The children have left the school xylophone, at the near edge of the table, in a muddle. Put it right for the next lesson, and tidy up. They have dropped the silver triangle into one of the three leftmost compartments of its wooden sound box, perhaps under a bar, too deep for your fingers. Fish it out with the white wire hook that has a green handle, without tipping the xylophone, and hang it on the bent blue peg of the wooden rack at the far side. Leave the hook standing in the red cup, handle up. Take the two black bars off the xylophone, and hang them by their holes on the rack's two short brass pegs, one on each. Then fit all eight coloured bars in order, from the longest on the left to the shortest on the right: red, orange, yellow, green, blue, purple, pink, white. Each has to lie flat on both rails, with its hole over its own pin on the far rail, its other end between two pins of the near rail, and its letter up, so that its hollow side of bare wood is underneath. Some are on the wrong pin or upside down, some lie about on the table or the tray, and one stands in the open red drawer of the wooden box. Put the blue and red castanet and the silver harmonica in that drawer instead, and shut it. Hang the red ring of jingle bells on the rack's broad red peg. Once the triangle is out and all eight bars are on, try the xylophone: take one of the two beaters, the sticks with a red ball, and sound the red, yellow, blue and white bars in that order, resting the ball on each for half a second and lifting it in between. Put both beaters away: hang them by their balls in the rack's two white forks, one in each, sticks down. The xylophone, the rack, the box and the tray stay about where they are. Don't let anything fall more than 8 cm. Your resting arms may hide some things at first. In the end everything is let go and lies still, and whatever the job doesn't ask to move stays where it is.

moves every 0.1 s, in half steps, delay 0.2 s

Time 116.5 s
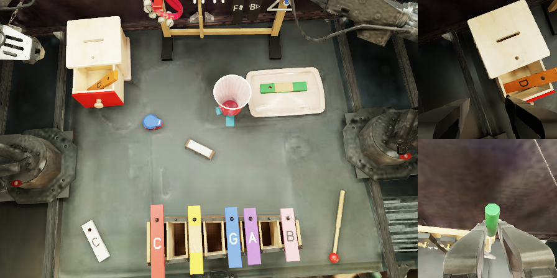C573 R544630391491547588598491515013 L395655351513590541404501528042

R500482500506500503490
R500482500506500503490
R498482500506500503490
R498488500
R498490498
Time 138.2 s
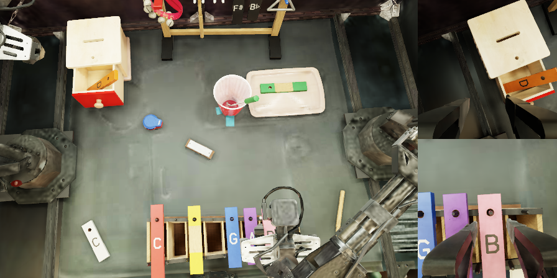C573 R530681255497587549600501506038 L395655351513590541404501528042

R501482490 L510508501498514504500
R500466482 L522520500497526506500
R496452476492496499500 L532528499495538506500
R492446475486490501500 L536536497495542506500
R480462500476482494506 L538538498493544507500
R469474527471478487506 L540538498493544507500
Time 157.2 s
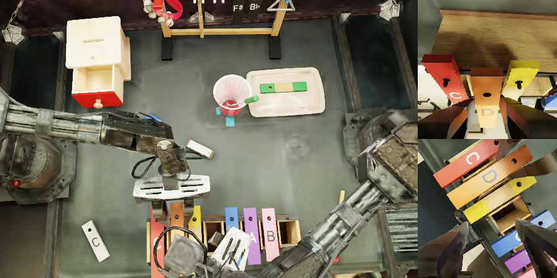C573 R494662239461591518543501590059 L478676254504579439400500493028

L494518501
L492518499
L494518499
L492518499
L494518501
L494518501
L492518499
L492512497510502503490
L490506497516502501490
L490500497520504500490
L490494495522504500490
L493492493514504499490
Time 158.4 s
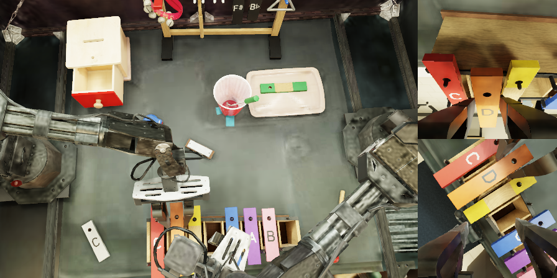C573 R494662239461591518543501590059 L478676254504582442400500492028

L494494495508504499490
L500492500
L502490502
L502490500
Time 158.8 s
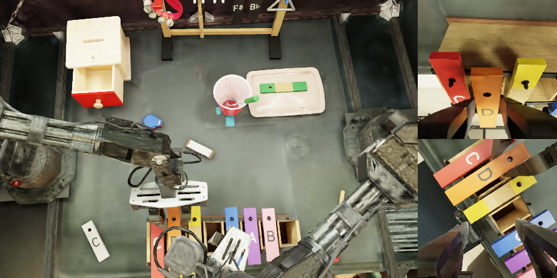C573 R494662239461591518543501590059 L476677253502586449400500495028

L502490500
L504490500
L502492500
L502494498
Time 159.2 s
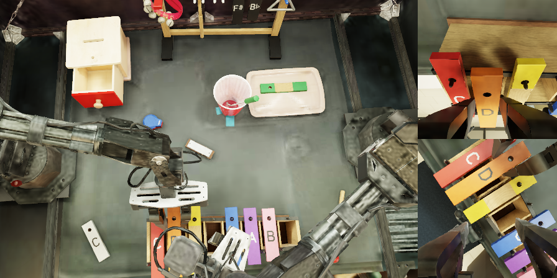C573 R494662239461591518543501590059 L476676253502586449400500495028

hold
hold
hold
hold
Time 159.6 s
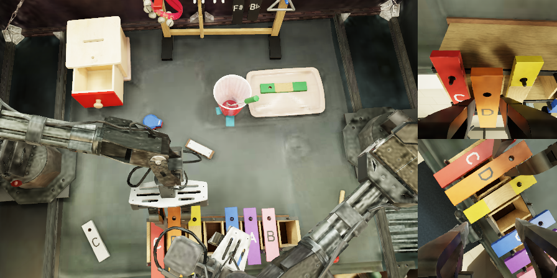C573 R494662239461591518543501590059 L476676253503586449400500495028

L498504500
L496510500
L496516498
L494522497
L494524497
L494528499
L494528499
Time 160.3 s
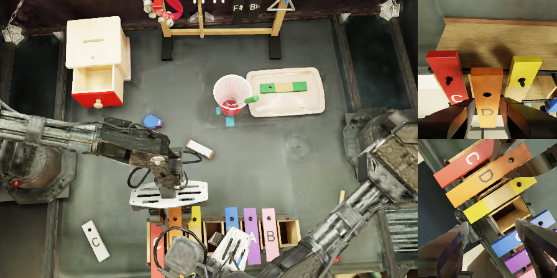C573 R494662239461591518543501590059 L477676253505586449400502494028

L494532499
L496536502
L498536502
L498532502
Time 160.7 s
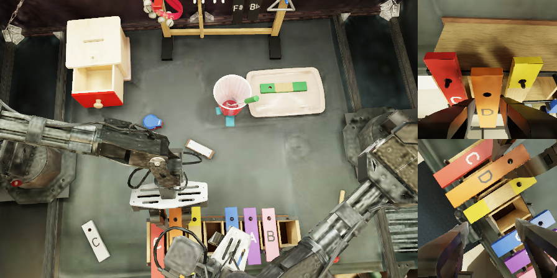C573 R494662239461591518543501590059 L477677252505586449400502494028

L498524502
L498522502
L498522502
L498522502
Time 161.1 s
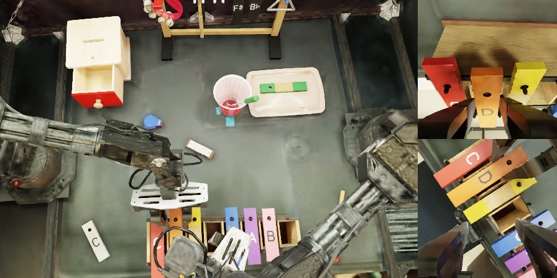C573 R494662239461591518543501590059 L477679252504586449400502494028

L498516502
L498508502
L498504500
L498504500
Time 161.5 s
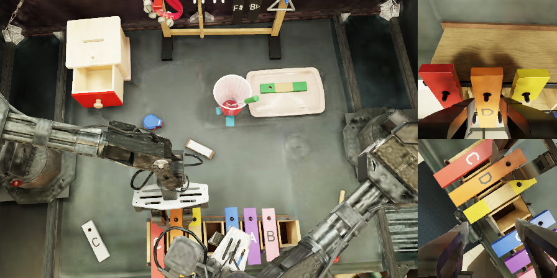C573 R494662239461591518543501590059 L477681252504586449400501495028

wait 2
L498502500500500502514
L498502500500500502511
L498502502502500502509
hold
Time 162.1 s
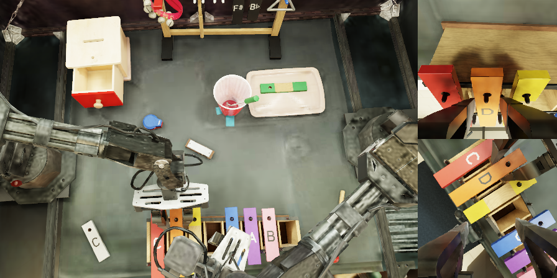C573 R494662239461591518543501590059 L477681252503586449400500495033

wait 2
R500488500488508499500 L501480510
R500480498478514498500 L500466518
R500468502468522497492 L496446526500502496500
R497456506464526499492 L493434531501504494500
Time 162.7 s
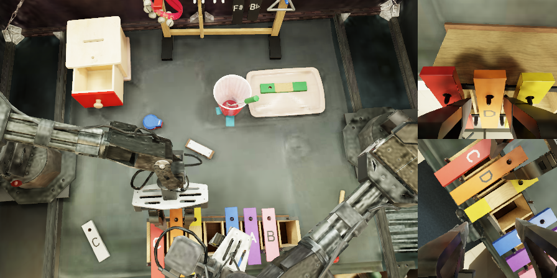C573 R494662238463591515545503589059 L476681253501586450400499495037

R493448507460526498489 L472446520503514490500
R493450505460526496493 L453462506507522487500
R490460503464524497493 L438476494509526487500
R486468503468522497500 L431486490509528489500
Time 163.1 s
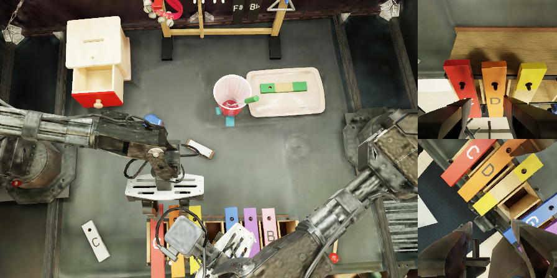C573 R494658238467594502558519579048 L473674257501587451400501500037

R484478501472520495494 L429488487511530489500
R482484502474520494500 L429490489511530489500
R484502503473522487500 L427492489511530491500
R488522503472524481500 L428492491511530491500
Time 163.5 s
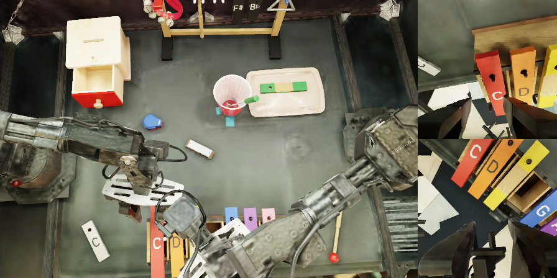C573 R492654237469595489569530566041 L462672256499590457402507517037

R492532503472526477500 L430492492511530489500
R494538503472526473500 L428494491511530491500
R498546502473526471500 L428494491509530491500
R500548502475526470500 L430494494511530491500
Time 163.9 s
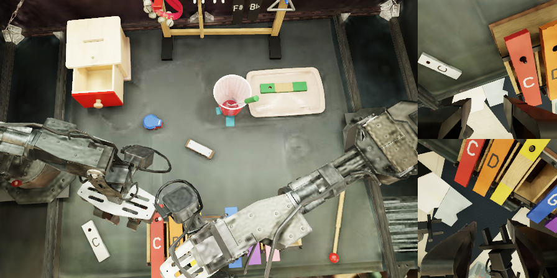C573 R490656237476594477580533549039 L450671254497593463406510534037

R500546502475526470500 L430496494511532491500
R500546502477526468500 L430496494511532491500
R502546502477526468500 L430498492511530491500
R502544502477526468500 L430498494511530491500
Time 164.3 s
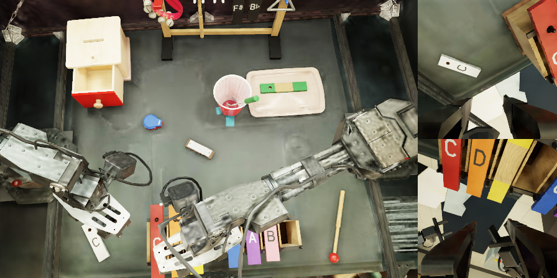C573 R489662236487593465592525531039 L438669253496595469414513550037

R502544502477526466500 L430498494511530491500
R502542502477526466500 L432498496513530491500
R502550504486518475500 L432500496513530491500
R504556504492510481500 L432500494513530491500
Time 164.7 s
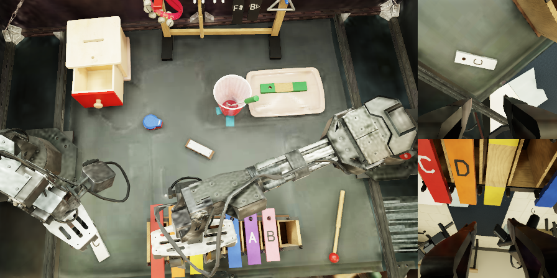C573 R489668236496589454599511513039 L426668251497597475426515566037

R506542501497504490500 L434500496513528491500
R504524504499502492500 L436500496513528493500
R504512504 L458502498509520495500
R504510502 L462502498508518497500
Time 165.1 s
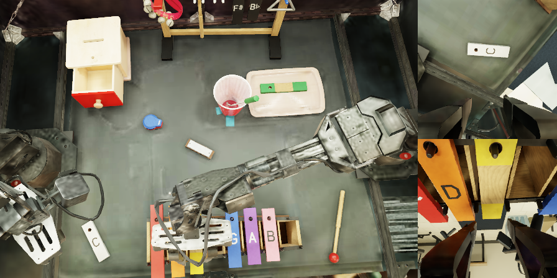C573 R489674236501587450600503507039 L414667250499598482439514578037

R502504502 L464504501509516495500
R504504502 L462504498511518495500
R502502502 L474504500508512497500
L480504502506510499500
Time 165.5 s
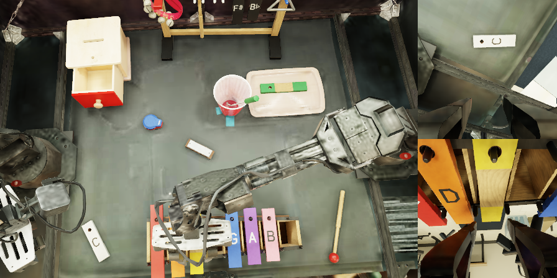C573 R489675236502587450600502507039 L407666249501599486449513585037

R502504504 L482504502506508499500
R502504502 L480504500506508497500
L482506500506510497500
L484504501506510499500
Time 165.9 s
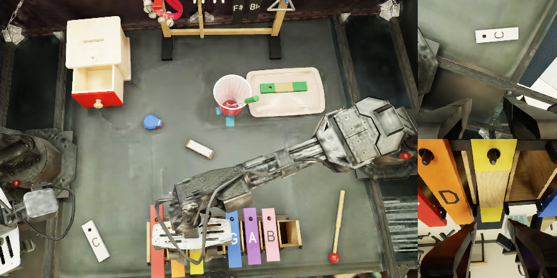C573 R489675236502587450600501506039 L403666248502599488454512588037

L484504503506508499500
L486504501506506499500
L492504501504504498500
L498506502
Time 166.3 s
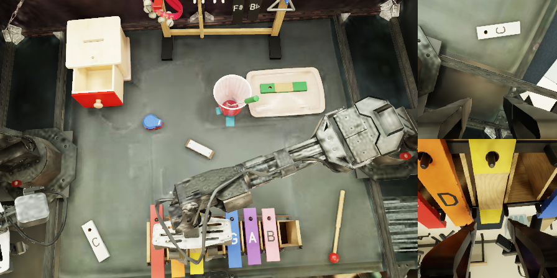C573 R489676236503587450600501506039 L400666248503599490459510590037

L500504502
L500506502
L500506502
L500506502
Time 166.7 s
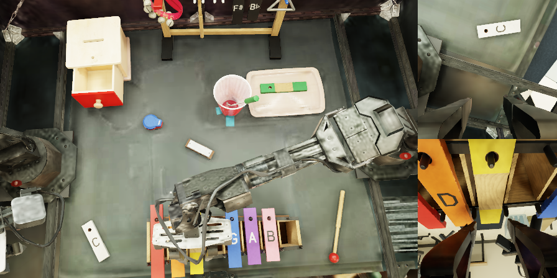C573 R489676236503587450600500506039 L399666248503599490460510591037

L500506500
hold
hold
hold
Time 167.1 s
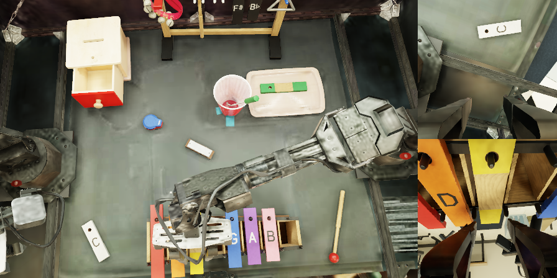C573 R489676236503587450600500506039 L399666248503600491460510591037

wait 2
R500502498
R498506502
R498510502
R498512502
R500514500
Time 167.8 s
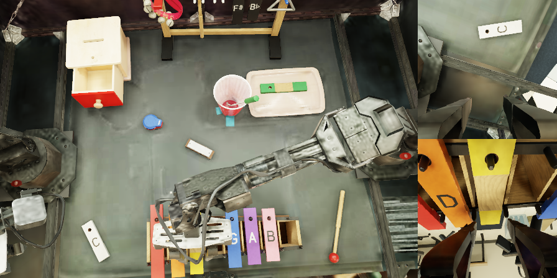C573 R489676236503587450600500506039 L399666248503600491460509591037

R500516500
R500516498
R500520500
R502520496
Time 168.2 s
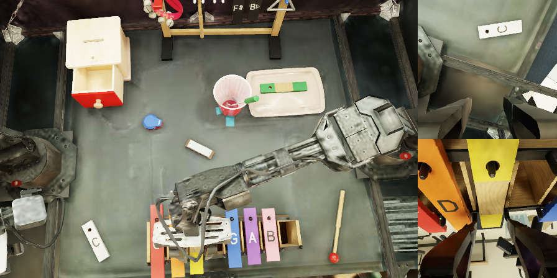C573 R489677237502586449600501505039 L399666248503600491460509591037

R504516496
R504512496
R505510494
R507510495
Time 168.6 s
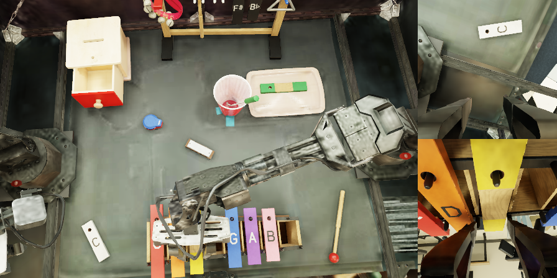C573 R488679237501586449600502505039 L399666248503600491460509591037

R505508494
R505510494
R505508494
R505508494
R505508494
R505506494
R505506494
R505504494
R505504494
R505504494
R505504494
R505504494
R507504495
R505504494
R505504494
R505504494500500500462
R505504494500500500462
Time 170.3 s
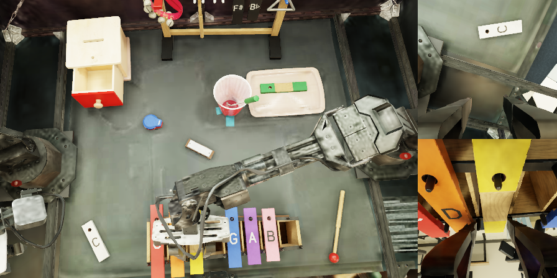C573 R488679237501586449600502505039 L399666248503600491460509591037

R507502495500500498467
R507502495500500498467
R507502495500500500467
R507502495
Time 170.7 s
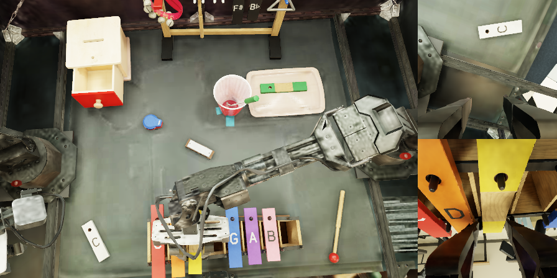C573 R488679237501586449600502505034 L399666248503600491460509591037

R507502495
R507502495
R507502495
R507502495
R507502495
R507502495
R507502495
R507502495
R507502495
R507502495
R507502495
R507504495
R507502495
R505494494 L517500486490496495500
R503486494 L535502471481492490500
R503480494 L550502462473486485507
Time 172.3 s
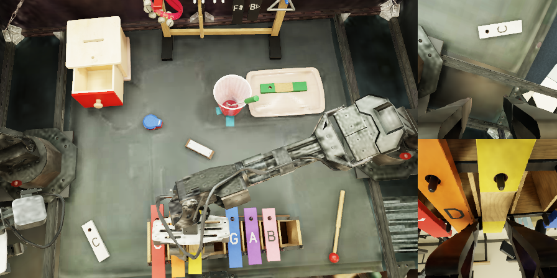C573 R488679237500586449600502504034 L399666248503600491460510591037

R503472494 L560500463471484483507
R505454494 L563496466470482481507
R505440494 L565494468472482481500
R502422498499504514490 L567492470472482481505
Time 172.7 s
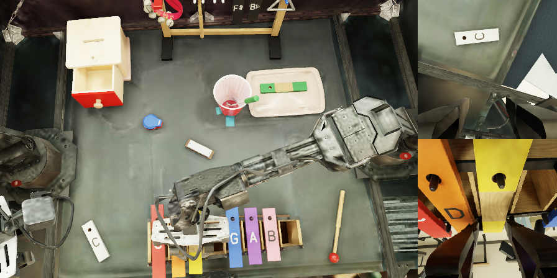C573 R488679238502587451600500505033 L407667241512596477455526585044

R498410502499508530474 L569494474474482481500
R485414515502518544493 L572494479474482481506
R487436529508522547500 L572496483476482482500
R491452529508520549500 L573496489478480482500
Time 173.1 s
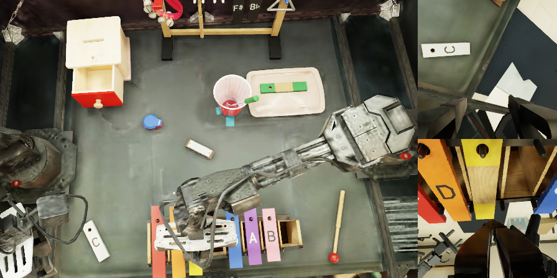C573 R491672236497588452600506505000 L418666236525589463451545574050

R493454528507516551500 L573496491480482482500
R493458530507512551500 L575496497482482482500
R491460531507510551500 L576496501482480482500
R493460531505508551500 L574496505482480482500
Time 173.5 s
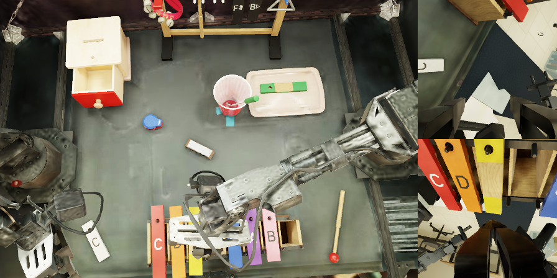C573 R491668239470586459595532498000 L431666234539580455448559562053

R493458531505506553500 L574498509484482480500
R493460531503502553500 L573498513484482480500
R493462530503500553500 L573496517484482480500
R493462530503498553500 L572494521484480480500
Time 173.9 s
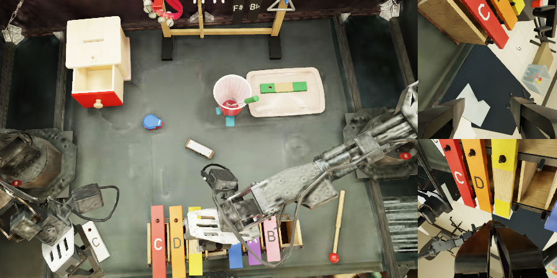C573 R491665243447577464582557498000 L443666234552571452449570549053

R495460528501496552500 L570492525486482479500
R495458530499494552500 L568490528486482479500
R495462530499492552500 L567488532486482479500
R495460532499492550500 L565486538486482477500
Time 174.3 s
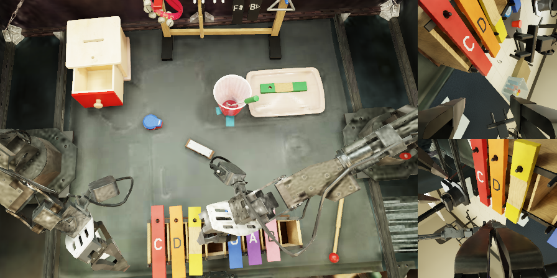C573 R491662247428560464563577502000 L455665237564560453452580536053

R495460534497490550500 L562484542486482475500
R495460538497490550500 L558482546488482475500
R496462538495488550500 L558480550488482475500
R499462536493486550500 L554478551488482475500
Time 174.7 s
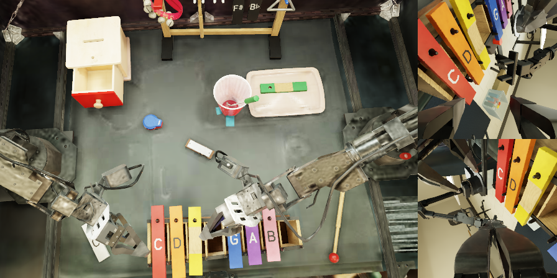C573 R492659249418538458540592506000 L465664243576547456459588524053

R498462538492486547500 L549478555490482475500
R499468536490486543500 L543474556490482473500
R499474534488484539500 L539476560490482473500
R498482526492490525500 L534474563490482473500
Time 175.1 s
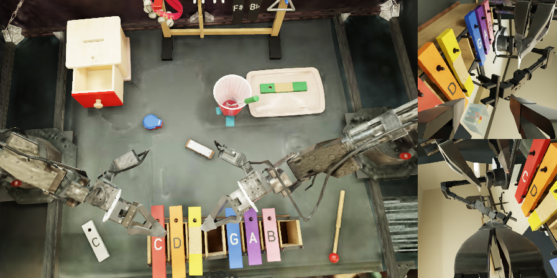C573 R493654253415513448512599506000 L474661252586533462470594514053

R496488520495496512500 L532474565492480473500
R497492514 L520480544496486482500
R497494514 L514480539498488482500
R495494514 L510480539496490482500
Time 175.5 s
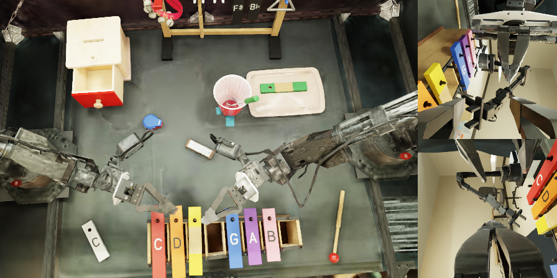C573 R493652255418501443499600503000 L480658262594519470482598505053

R495494514 L512480545498488482500
R495494514 L509486535499492488500
R497496510 L506486527499494490500
R498498504 L504486524499494490500
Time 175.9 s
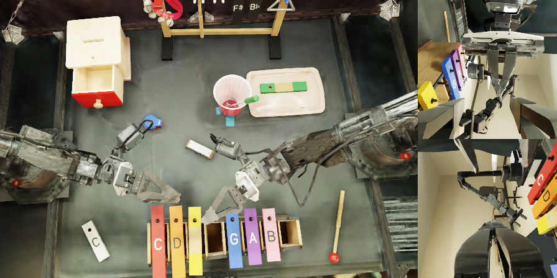C573 R493652256418500443499600502000 L482655268596510475491600502053

R500498500 L504488524499494490500
L504488524499494490500
L502488524499494490500
L502486524499494490500
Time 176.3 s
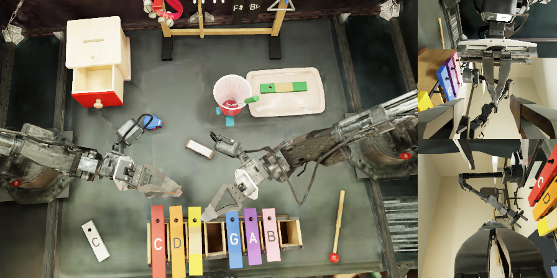C573 R493652257418500443499600502000 L483654271597505478495600501053

L502488522499494492500
L501492514499496494500
L501494510
L501494508
